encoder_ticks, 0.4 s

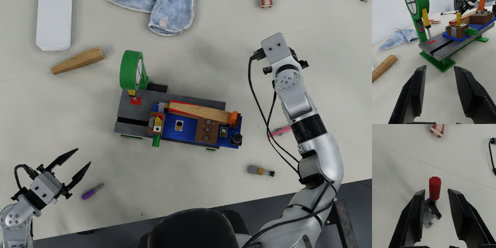R joints -58 -54 29 27 40 49 -4, 428 -309 64, 74 -25 -62, 7 -89 44, 27. L joints -7 79 -26 13 -65 -45 -52, 264 201 109, 56 -82 -14, -82 -52 -23, 34. Camera 81 8 926, 25 -5 -97, -21 -98 0
1385,1429,2384,2351,2504,2603,2000,27,1971,2943,1748,2195,1307,1540,1461,34

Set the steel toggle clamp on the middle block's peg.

1355,1466,2410,2448,2467,2548,2037,23,1971,2943,1748,2195,1307,1540,1461,35
